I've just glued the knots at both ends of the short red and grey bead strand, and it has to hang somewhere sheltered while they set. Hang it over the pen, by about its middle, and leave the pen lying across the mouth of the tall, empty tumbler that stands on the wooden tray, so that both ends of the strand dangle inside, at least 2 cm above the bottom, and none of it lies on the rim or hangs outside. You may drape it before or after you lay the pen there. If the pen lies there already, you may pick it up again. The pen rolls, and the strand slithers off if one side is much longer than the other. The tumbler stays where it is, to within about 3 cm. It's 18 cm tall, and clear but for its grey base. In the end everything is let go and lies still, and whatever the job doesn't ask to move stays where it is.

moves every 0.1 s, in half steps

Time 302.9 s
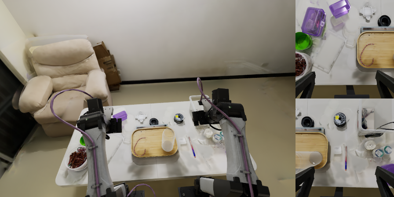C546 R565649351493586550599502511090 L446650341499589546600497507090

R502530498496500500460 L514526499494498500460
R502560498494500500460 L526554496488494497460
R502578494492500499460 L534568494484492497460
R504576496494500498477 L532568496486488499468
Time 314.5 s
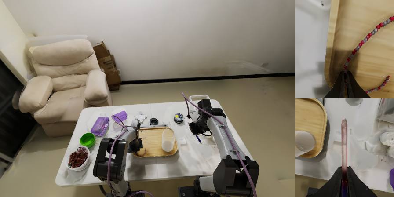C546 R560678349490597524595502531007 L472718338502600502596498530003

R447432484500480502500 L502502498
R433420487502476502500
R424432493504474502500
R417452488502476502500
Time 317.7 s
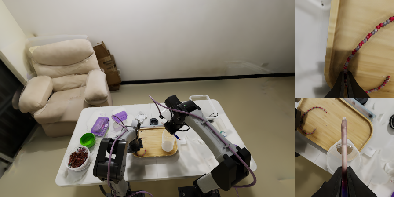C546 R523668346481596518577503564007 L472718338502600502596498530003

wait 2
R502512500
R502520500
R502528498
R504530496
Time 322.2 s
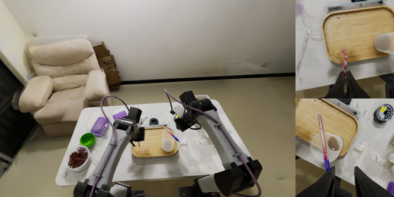C546 R537660346480595525582503557028 L480672339511594532599491491003

R553466494513494509500 L512406507528520502500
R574466497515498509500 L517386511534524500500
R556472496514496507500 L513400513532518500500
R551476493512492507500 L517404511532518500500
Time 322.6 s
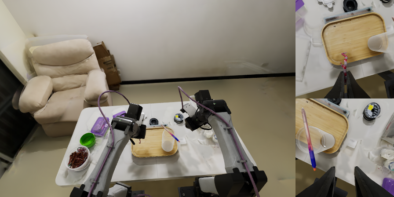C546 R549657347479593530585502553028 L483662339515591538598492482003

R553478494511490509500 L523408510532520500500
R571476495513494509500 L529398512536522500500
R550476495514492507500 L521410513532516498500
R542472495516490507500 L531410514532520498500
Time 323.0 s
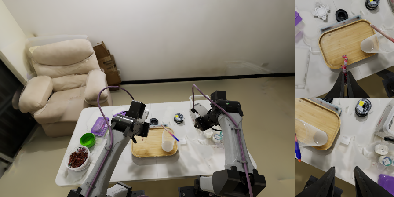C546 R561657346477592532586504551028 L488653340520587544595493471003

R544468497516490507500 L543410515532526498500
R540468499516492507500 L541418515530524500500
R518472503514490503500 L551422519526530498500
R494480506512488503500 L559428520520536497500
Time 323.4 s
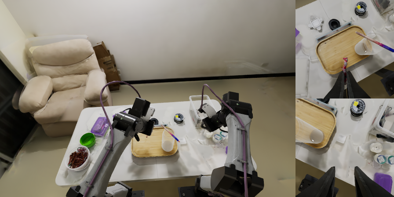C546 R568655345475590535586504551028 L495646340526584547591495458003

R487482507510490503500 L551436519518530497500
R489482507508492503500 L561442516516532497500
R491482507508494503500 L567448511516536497500
R492482505508494503500 L563446512516534495500
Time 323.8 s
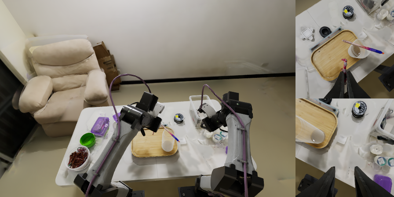C546 R567654345474590536585504553028 L505643342533584542582496443003

R494484506508496503500 L567454513517532493500
R496488504 L563458512515530493500
R498494502 L565458512517530493500
R500496500 L559458514517526493500
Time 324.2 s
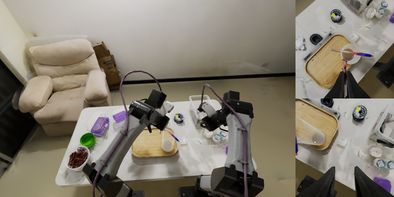C546 R566653346472589537584503554028 L515644343539585536573495432003

L547458513517520493500
L541454513517516491500
L533454512517514491500
L529456512517512491500
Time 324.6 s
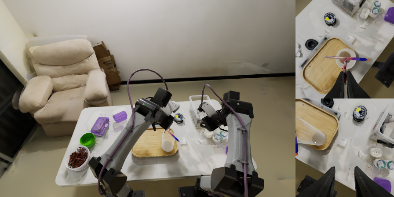C546 R566653346472589537584504555028 L521644344542585533568495427003

L525458512517512491500
L525458512517512491500
L525456512517512491500
L525456512517510491500
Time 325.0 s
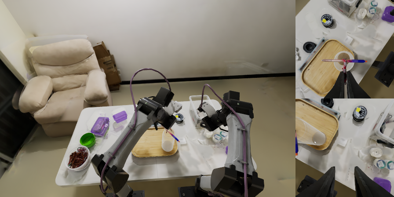C546 R566653346472588537584503555028 L523644344543585531565495424003

L519456511517508491500
L513456509517506491500
L509456511517504491500
L509454511517504491500
L509454511517504491500
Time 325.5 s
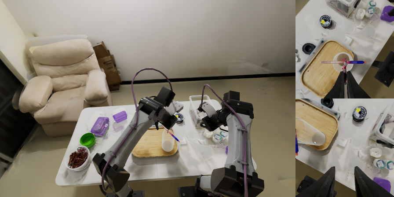C546 R566653346472588538584503555028 L524644344544584531563495423003

L509454511517504491500
L507464509513502493500
L506476506510502495500
L502486504506500496500
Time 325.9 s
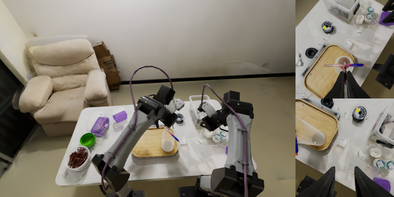C546 R566653346472588538584503555028 L525640345547582534562497422003

L502490504
L500492502
L498494500
L498494500
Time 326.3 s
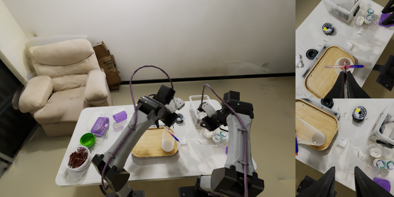C546 R566653346472588538584503555028 L526639346547581535562497422003

L498496498
L496496498
L496496498
L496498500
L498498500
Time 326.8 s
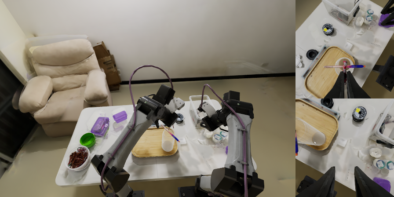C546 R566653346472588538584503555028 L526639345548581535562498422003

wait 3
L496512500498500502500
L494524498496498506500
L494536498493498508500
L496548498489498511500
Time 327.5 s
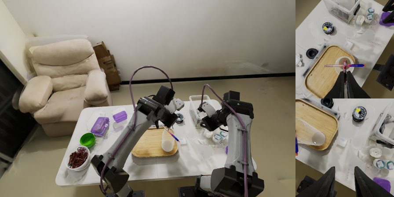C546 R566653346472588538584503555028 L525641345546582534562498422003

L498554500489500511500
L500556500489500513500
L500566500487500513500
L502568500487500513500
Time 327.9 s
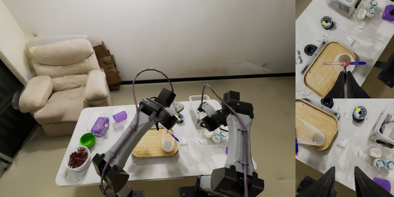C546 R566653346472588538584503555028 L524646345543585532563498422003

L500586500485500515500
L500596500485500517500
L500582502489500513500
L502574502491500511500
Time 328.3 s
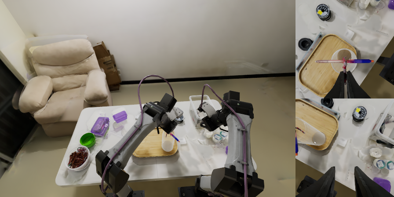C546 R566653346472588538584503555028 L524657344537589527563497422003

L502566504491500509500
L500564502491500509500
L500560500491500509500
L498558500491500509500
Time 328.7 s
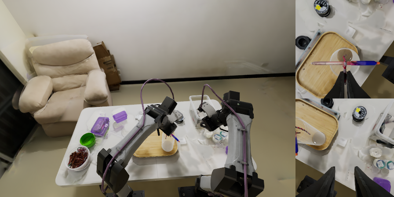C546 R566653346472588538584503555028 L524663344535590526563498422003

L498554498491500509500
L498550498491500507500
L498542498491502507500
L498542496491502507500
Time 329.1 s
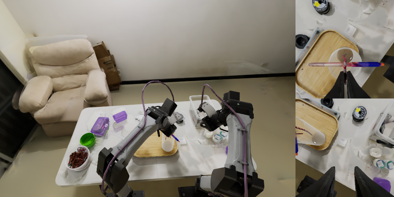C546 R566653346472588538584503554028 L524666344534591525563498422003

L498544498493502508500
L498550496493502508500
L498548496493502508500
L498536496494502506500
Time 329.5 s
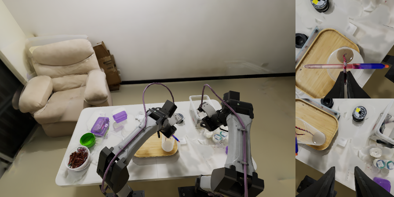C546 R566653346472588538584503554028 L524669344533591524563498422003

L498528496494502506500
L498526496494500506500
L496528496494500506500
L496528496494500506500
